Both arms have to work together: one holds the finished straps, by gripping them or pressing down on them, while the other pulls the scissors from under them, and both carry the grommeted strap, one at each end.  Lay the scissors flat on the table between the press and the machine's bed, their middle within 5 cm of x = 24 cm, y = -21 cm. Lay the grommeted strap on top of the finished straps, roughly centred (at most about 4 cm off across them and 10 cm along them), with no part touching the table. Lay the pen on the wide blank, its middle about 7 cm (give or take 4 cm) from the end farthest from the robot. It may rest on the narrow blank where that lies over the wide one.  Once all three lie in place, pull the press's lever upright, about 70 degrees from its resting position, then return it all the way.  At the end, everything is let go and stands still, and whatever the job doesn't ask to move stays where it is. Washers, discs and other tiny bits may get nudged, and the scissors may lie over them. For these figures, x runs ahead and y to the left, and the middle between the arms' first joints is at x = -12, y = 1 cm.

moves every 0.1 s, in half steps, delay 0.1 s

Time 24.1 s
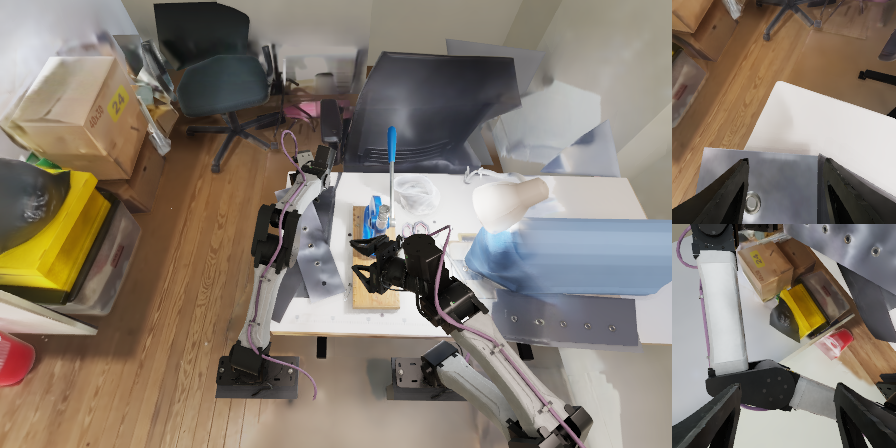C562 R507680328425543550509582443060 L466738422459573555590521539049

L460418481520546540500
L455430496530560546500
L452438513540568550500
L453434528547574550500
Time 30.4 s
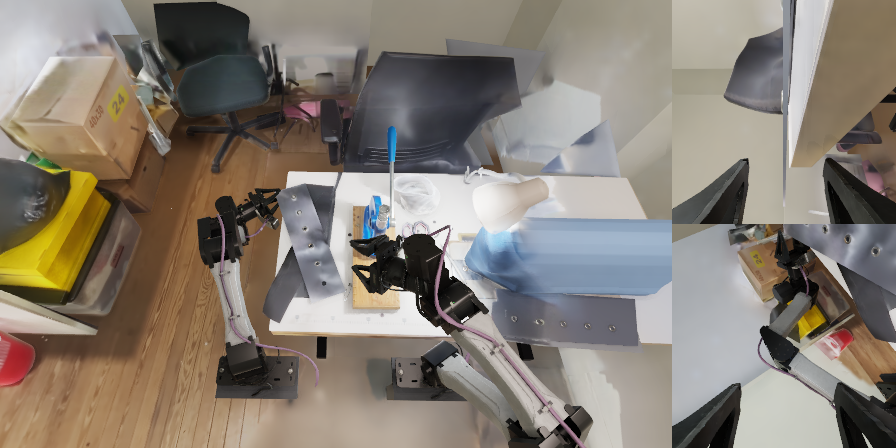C562 R507680328425543550509582443060 L451746413584500554501600499049

hold
hold
hold
L500502500499500502460
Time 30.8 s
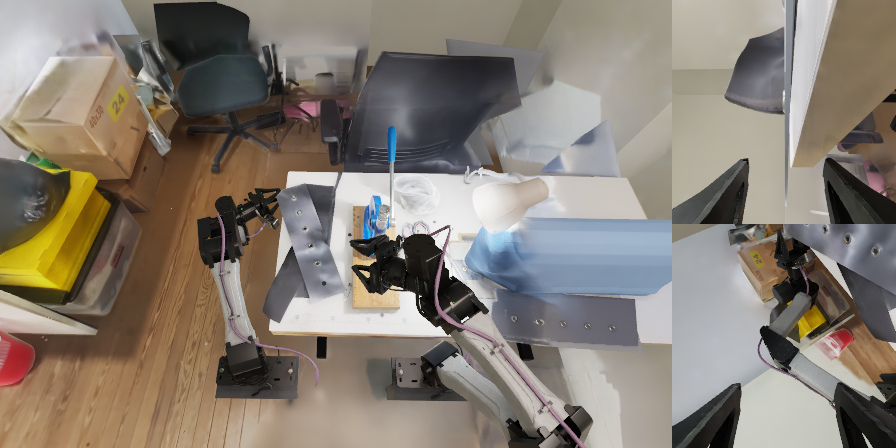C562 R507680328425543550509582443060 L451746413584500554501600499049

L500502500499500502460
L500502500499500502469
L500502500500500500490
hold
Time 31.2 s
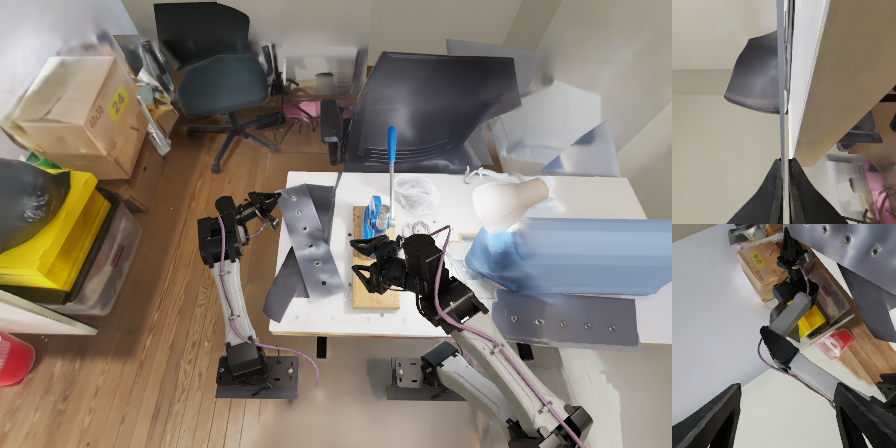C562 R507680328425543550509582443060 L451747413584500554500600499003

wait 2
L500494500496500500498
L500488500492500498498
L500468500484500495498
L498448499479498492498
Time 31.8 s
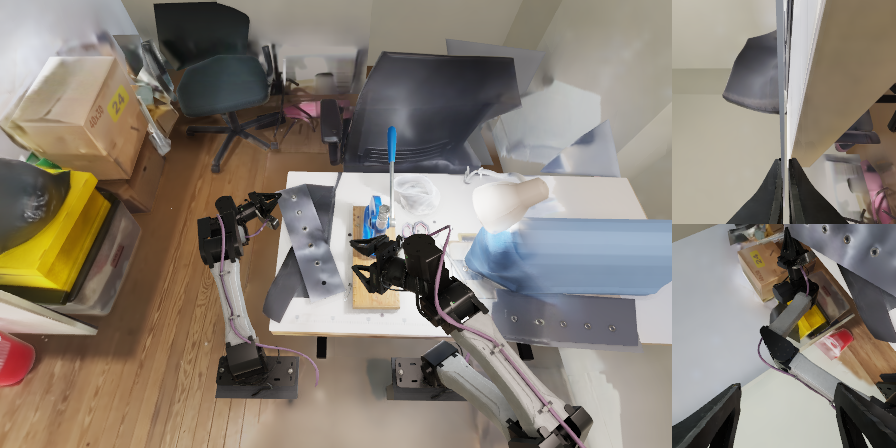C562 R507680328425543550509582443060 L451747413584501554501600497003

L483430474467488496498
L463418452461476500498
L447414433458464507498
L427420431459456513498
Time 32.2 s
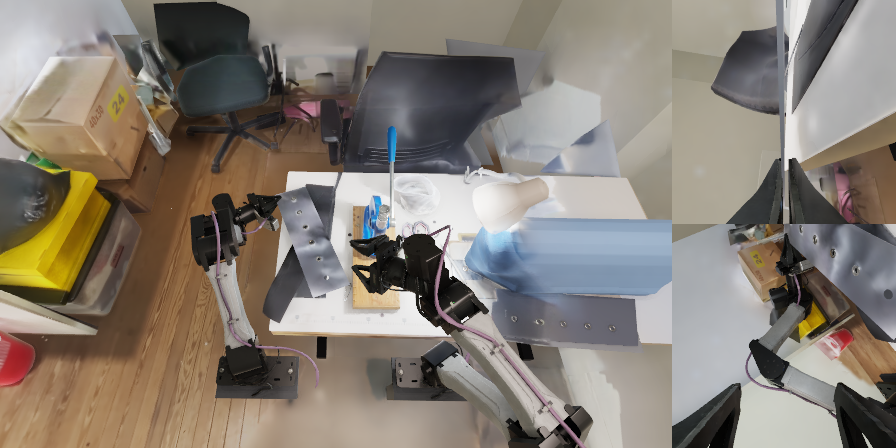C562 R507680328425543550509582443060 L450740406582509557504598478003

L422442425456452515498
L427460416451452515498
L436472417451456515498
L443476421452460513498
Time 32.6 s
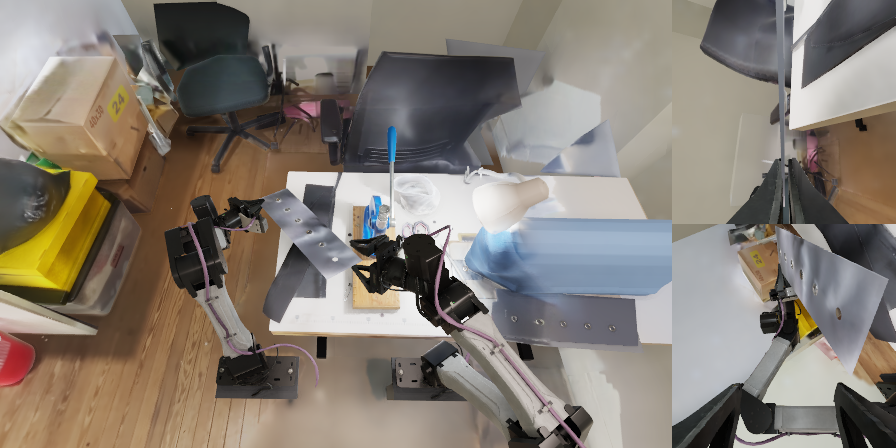C562 R507680328425543550509582443060 L440729394565527571505592460003

L455484440462470509498
L469494451471478506498
L483504466480486502498
L491504476487492502498
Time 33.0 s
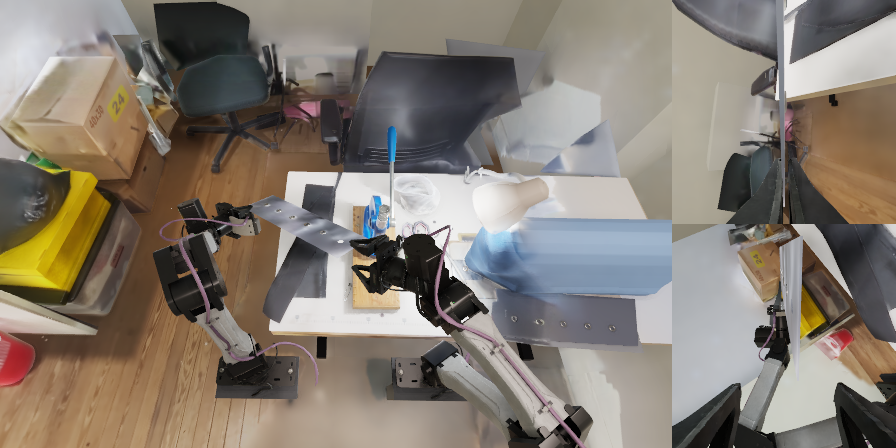C562 R507680328425543550509582443060 L433726387553542574508584446003

R495504504 L494494487495496501498
R488508509 L494484494
R471516520 L495480497
R460524532 L495478497
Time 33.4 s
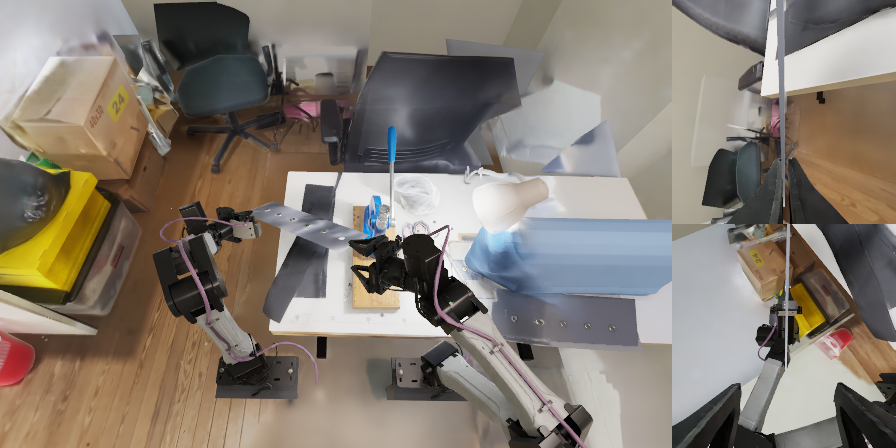C562 R506680328425543550509582443060 L433728385552546572509581441003

R453528539 L495478497505500503498
R453532544 L497484498
R461524537 L501496498
R472508530505506503500
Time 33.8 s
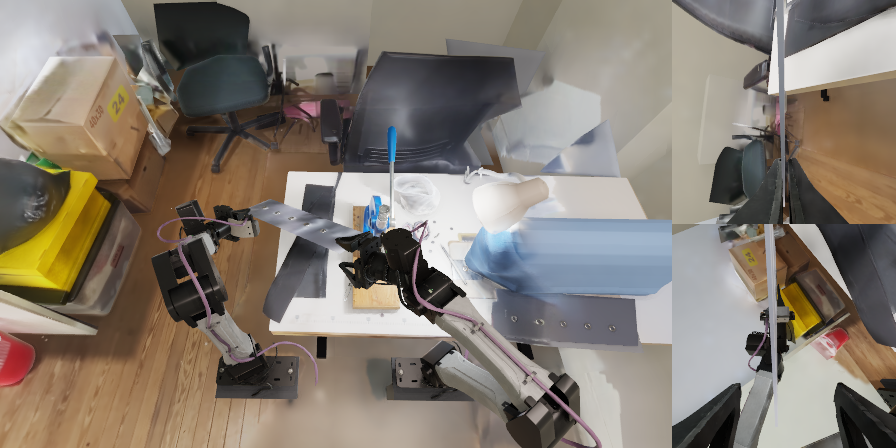C562 R499686332425546548511580441060 L432725384551545573508582443003

R485498521507504504500 L503504499
R493500515505504503500
R498500511
R499504506
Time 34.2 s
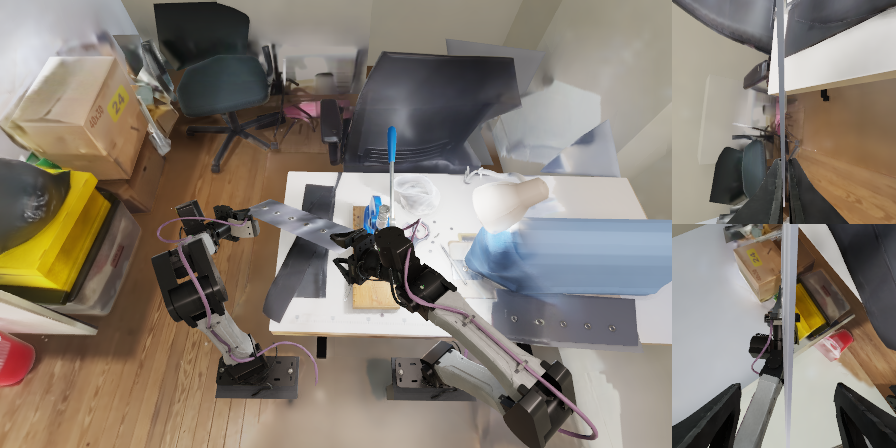C562 R496685335425543550510582443060 L432725384551546573508582443003

R499508506
R500508504
R500508504
R499508502
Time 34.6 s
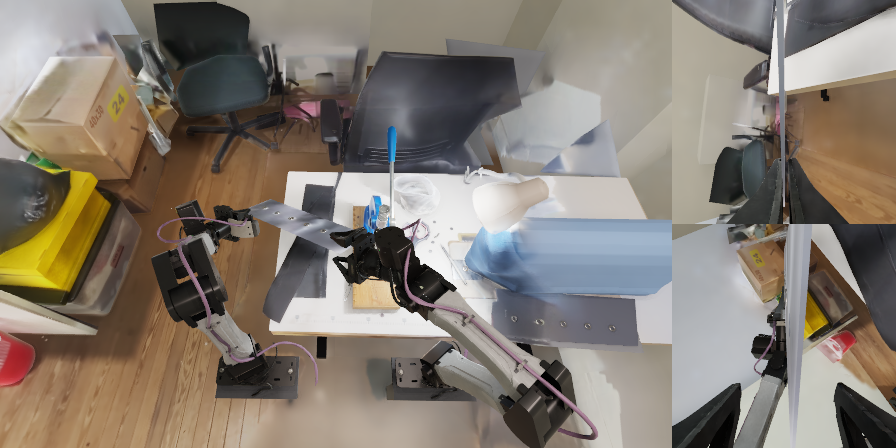C562 R496685335425543551509582444060 L432725384551546573508582443003

R499504502
hold
hold
hold
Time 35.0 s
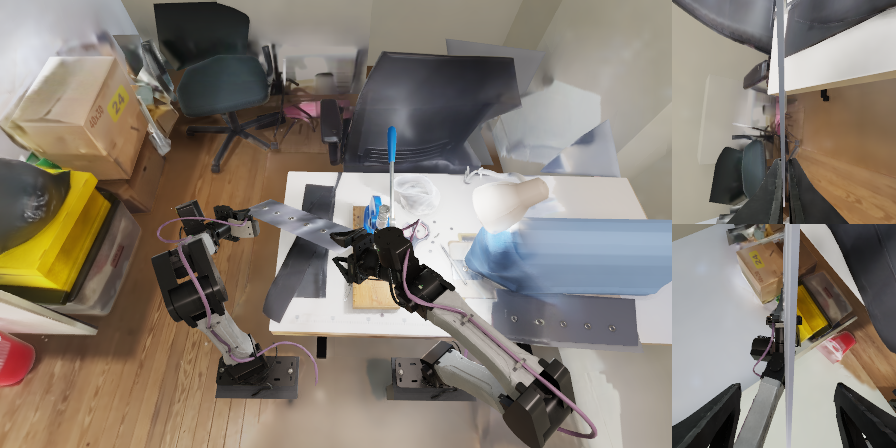C562 R496686336425543551509582444060 L432725384551546573508582443003

R501500498500500500460
R501500498500500500460
R500500500500500500460
R501500498500500500479
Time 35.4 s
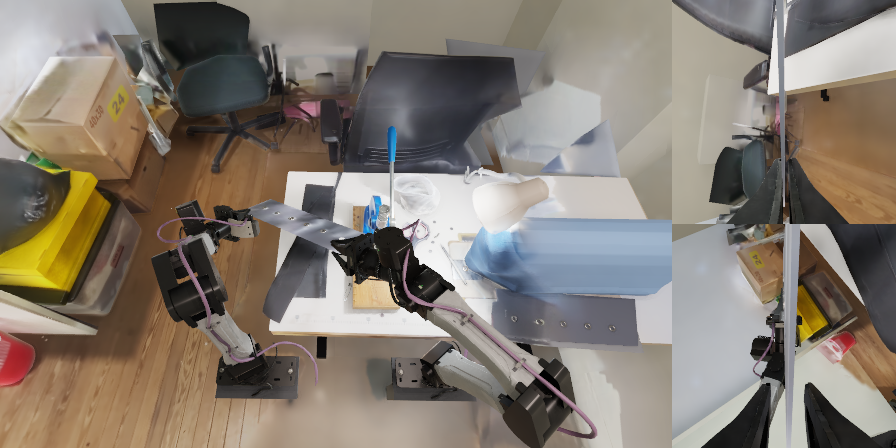C562 R496686336425543551509582444015 L432725384551546573508582443003

R501500498500500500493
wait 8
R508496495497498501504 L503498490498498499504
R514494492496498500500 L505496480496498500500
R534486483488500500500 L516490451489496503500
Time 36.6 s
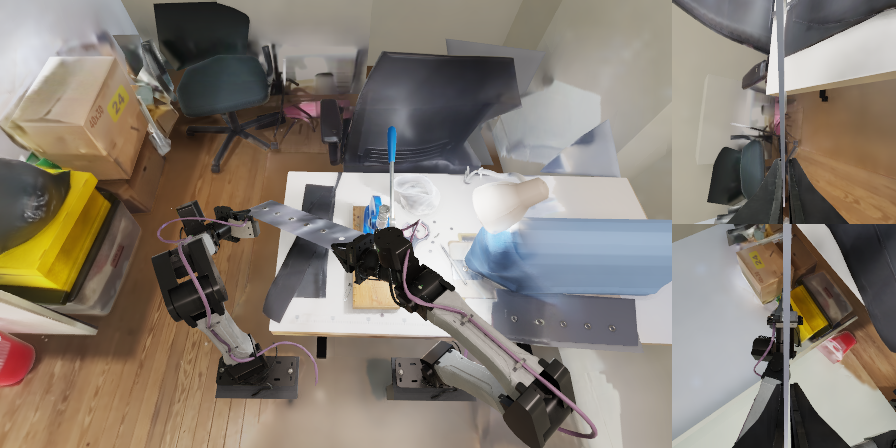C562 R496686335425543551508582443003 L432726384551546573509581442003

R550478474483500501500 L522478429484496507500
R577474462477504503500 L534462406479496511500
R593478458473510502500 L542456392474500512500
R615498464467522496500 L555464386467502515500
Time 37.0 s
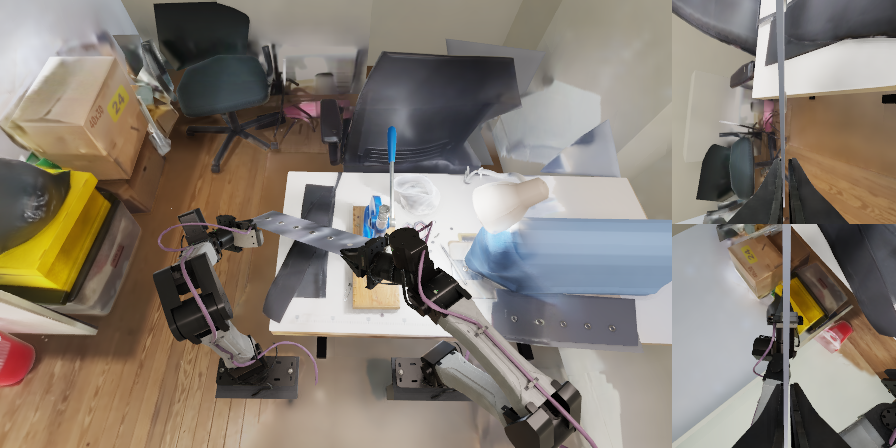C562 R503683330422544545507577437003 L436724373548553570507577437003

R630516474462532486500 L563474384462502517500
R641542487457544474500 L571484391457506516500
R646558490454548468500 L571486398456508515500
R649568494457550462500 L577490411458510512500
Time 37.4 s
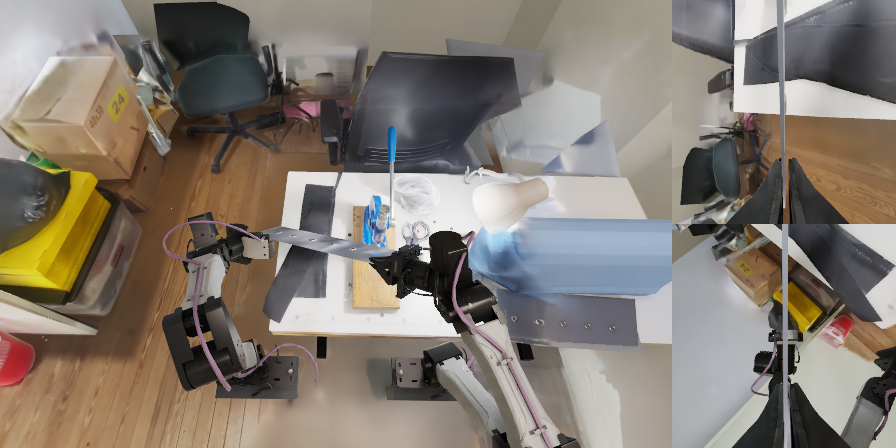C562 R520681324427550546499567426003 L446718359544567560500567426003

R652574496459548459500 L584480422462510509500
R652572500463544457500 L589470437467508508500
R650572504466538456500 L592464444470506507500
R651566502468532457500 L598462450471508501500
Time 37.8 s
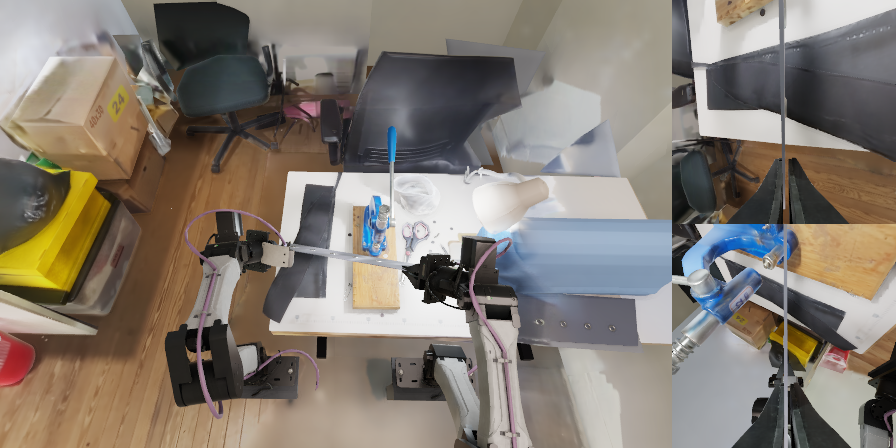C562 R540690323444567548490552415003 L459718350541580544490552415003

R650562499469528458500 L604460451472508497500
R652554496471524459500 L614460454475508492500
R652548492473520460500 L621464458474508489500
R653542487473516463500 L625466459475506487500
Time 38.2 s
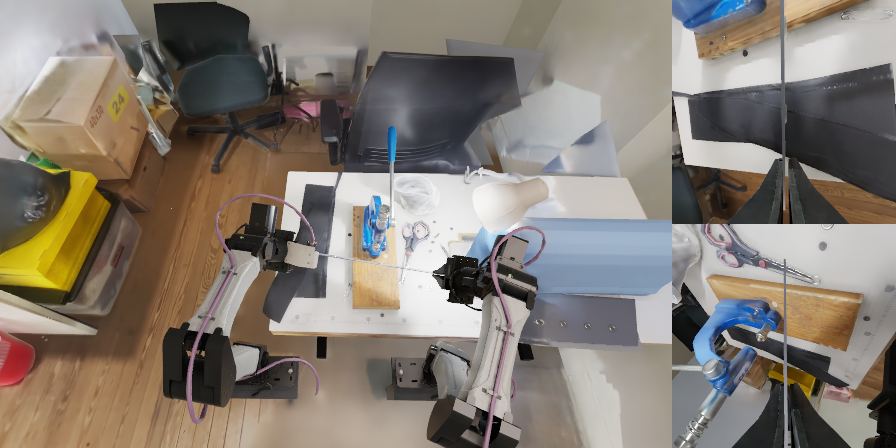C562 R560699323461581544484541410003 L475715345540586532485541410003

R653536487476514467500 L627464460477506488500
R652532484476512469500 L629460464479506488500
R651528482480512471500 L632456467482506487500
R652524480483510474500 L635454470486506485500
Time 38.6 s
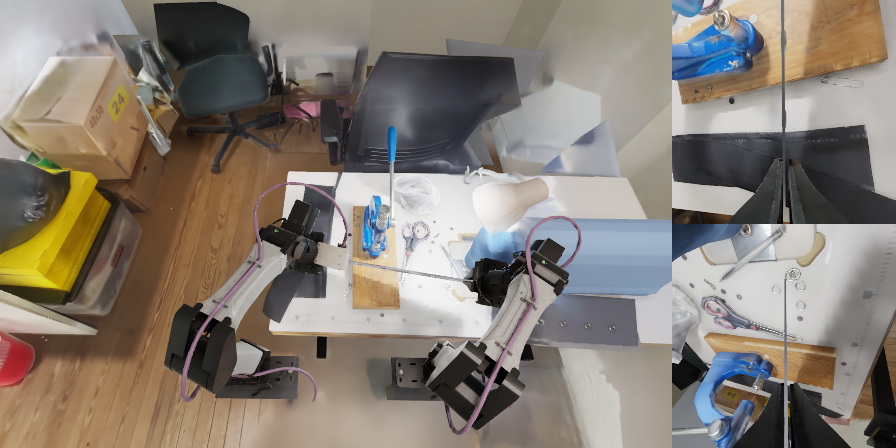C562 R581707321473590535482530407003 L494714341541589521482530406003

R652524480487510476500 L635454470488506486500
R652524480491508476500 L638452469491504483500
R654522481493506477500 L640452470496504484500
R656520482498506476500 L642452469499502483500
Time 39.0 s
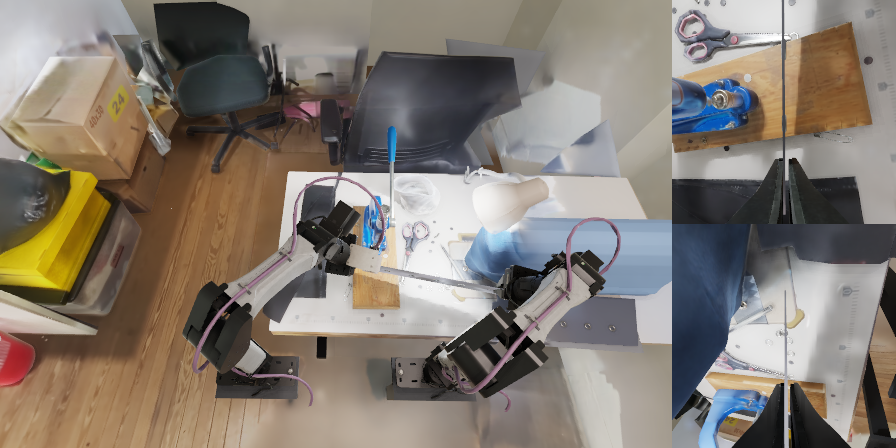C562 R600712316480594528479524405003 L513713336542590513479523405003

R659518484501506475500 L646452471501502479500
R661516485502506473500 L649452473503504479500
R663516486505506473500 L649454473506502478500
R665514490507506469500 L652454477510502476500
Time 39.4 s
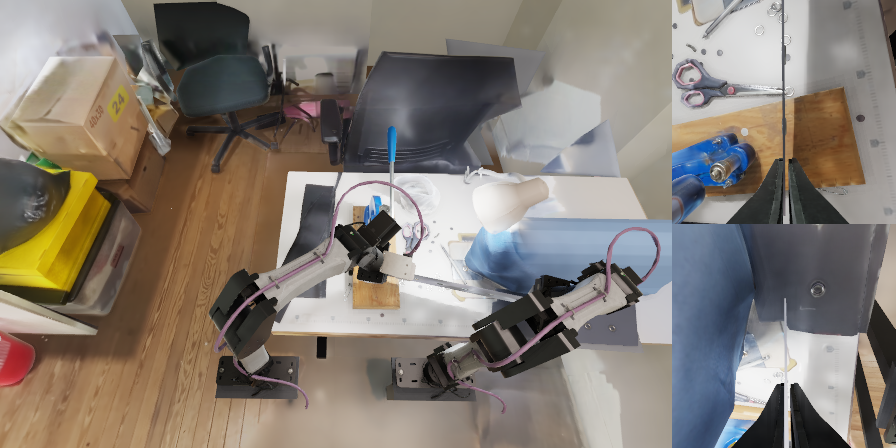C562 R620716311486596526478522405003 L533713331543590510478522405003

R667514491508506467500 L653456475511502474500
R668514496509506466500 L653456475512502472500
R672512501512504465500 L655454475513502471500
R674510502513504463500 L656452470514500469500
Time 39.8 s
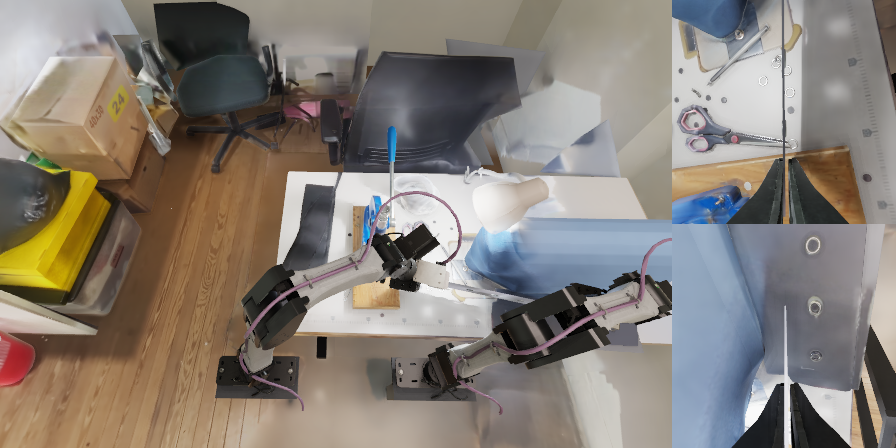C562 R640719308496596527478526406003 L553715328546588513478525406003

R676508503514504462500 L658452467517500468500
R676506506517502461500 L657450461518498466500
R678504507517502461500 L657450457519498465500
R675506508518502462500 L654450453519498465500
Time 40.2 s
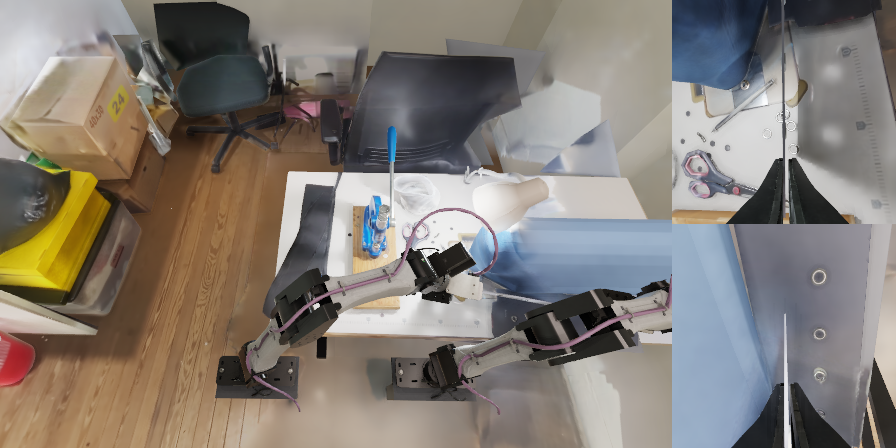C562 R661722307507595531482532407003 L573718323550584519482531407003

R673508508519502460500 L654450450519498465500
R658512505518504462500 L639452451520498467500
R646514506518504466500 L628456451519500469500
R616520505517504473500 L600464458516500474500
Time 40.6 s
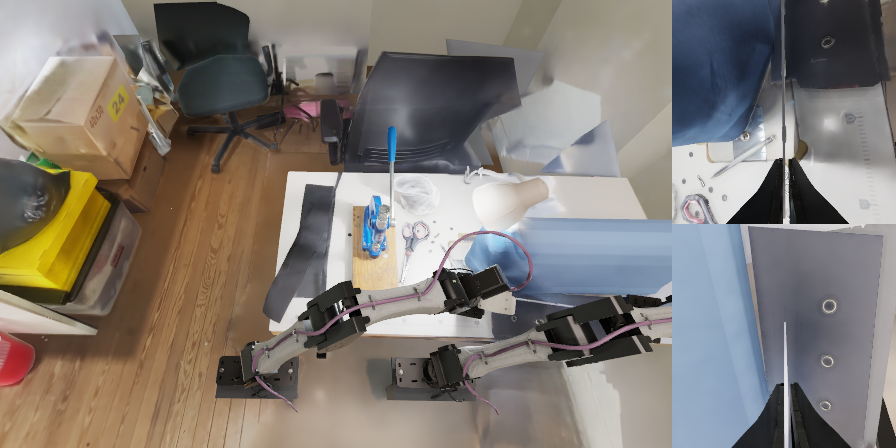C562 R682725306519591536487539409003 L592721317556579526487539409003

R596526507514504476500 L579468466513500478500
R569524506511504481500 L553466474511502481500
R555520503508504484500 L540472480508502484500
R547512500506506487500 L534472483507504485500
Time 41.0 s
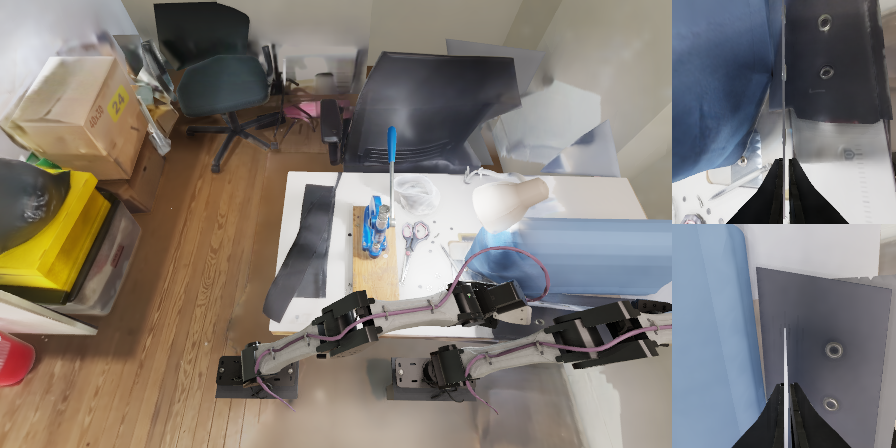C562 R690729306523588541490544411003 L600722314558576531490544411003

R545510499504506486500 L531472484505504484500
R540510499504506489500 L528472484504504486500
R539512498504504489500 L527472486504504489500
R539512498504504489500 L525472485504504489500
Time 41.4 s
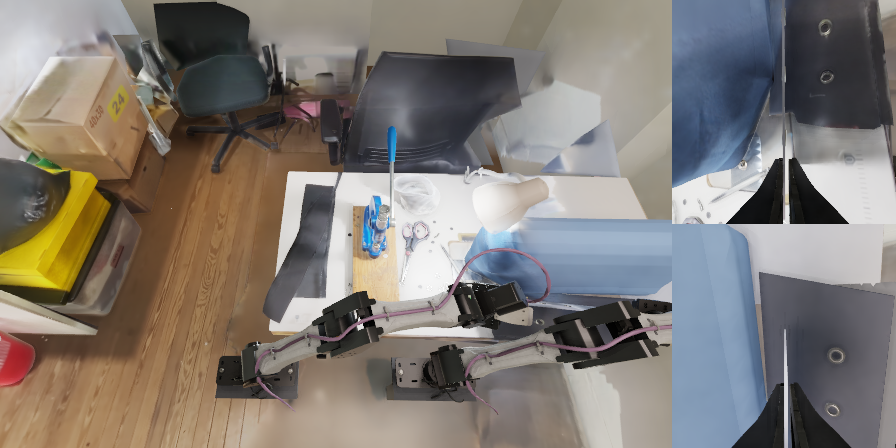C562 R691729307525588541490545411003 L601722314559575531490544411003

R538512499503504490500 L525472485504504489500
R535510500503504490500 L523472486504504489500
R532502498502504489500 L521472489502504489500
R527492498502504489500 L517476491501502491500
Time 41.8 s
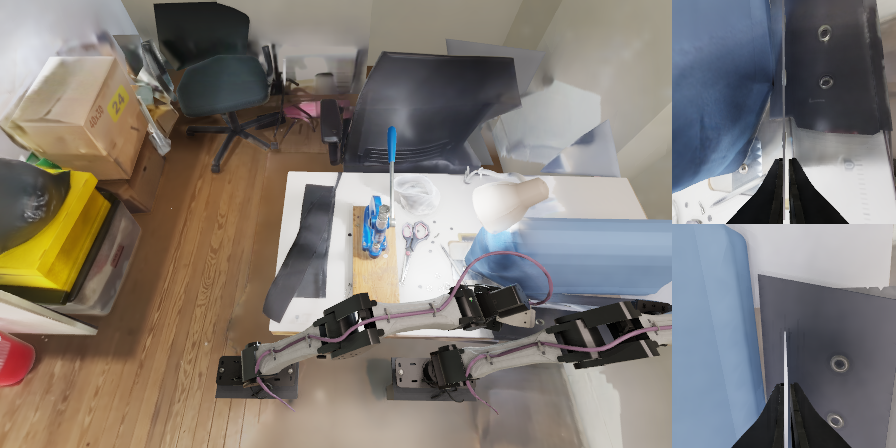C562 R692731307525587543490546412003 L602722313560573532491546412003

R520492498501504491500 L509478496500502493500
R514492499500502493500 L504482500
R510492499 L498488503
R505494499 L495490504
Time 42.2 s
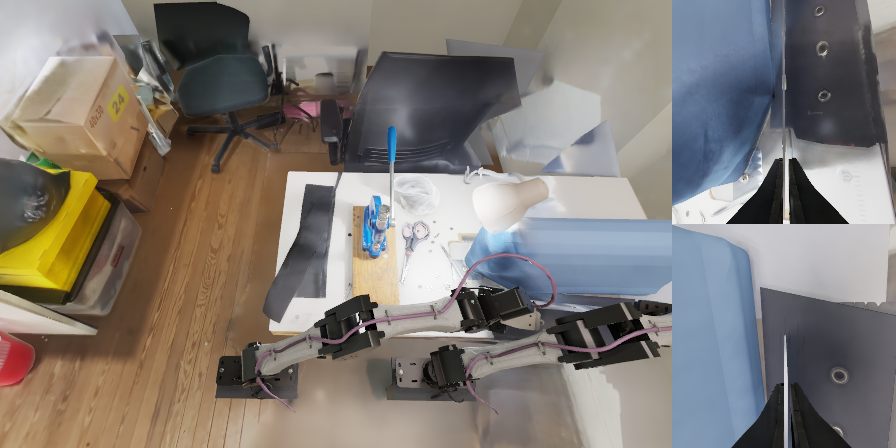C562 R695731307528586543491547412003 L605720311563571531491547412003

R503494499 L493492503
R503494499 L492494505
R500496500 L492494505
R500496500 L491494504
R500496500 L492496505
R500496500 L492496505
R500496500 L492496505
R500496500 L492496505
R500496500 L491496504
R500496500 L492496502
R500496500 L493496500
R502496501 L493496500
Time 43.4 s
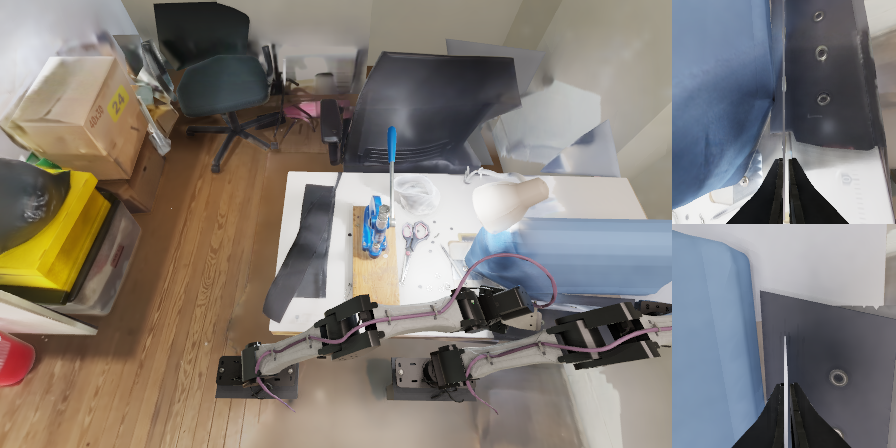C562 R695731307529586543491547412003 L605719311564570530491547412003

R502496501 L495498501
R503494499 L495500501
R504494500 L497502501
R504494500
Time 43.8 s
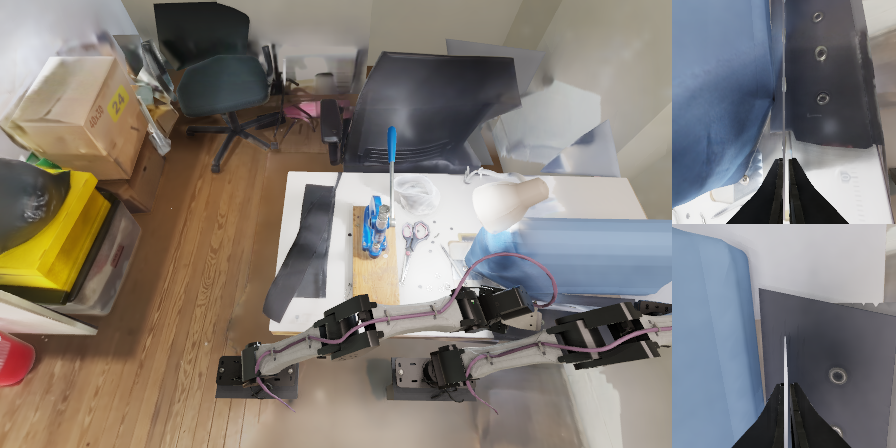C562 R694731307528586543490547412003 L605719311564571530490546412003

R504494500 L497502501
R504494500 L496502502
R504494500 L496502502
R504494500 L496502502
R504494500 L497504501
R504494500 L497502501
R504494500501500498490 L496504502501498503540
R504494500 L496504502501498503540
R492498502 L502504504503498499526
R478508501500498512498 L512510507
R477510500500498512498 L512516507
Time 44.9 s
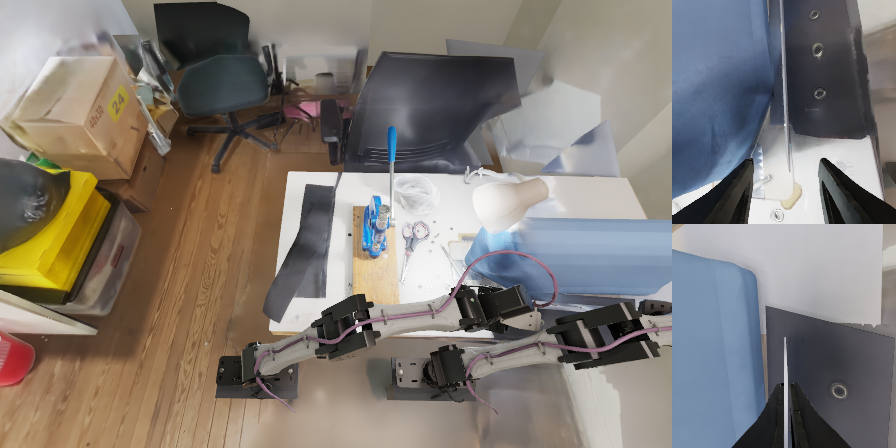C562 R698729307534584542492547412003 L603717310563572529489545411043

R477510500500498512498 L512516507
R477512500500498512498 L513516506
R477512500500498512498 L510518506
R478510501500498512498 L497508505
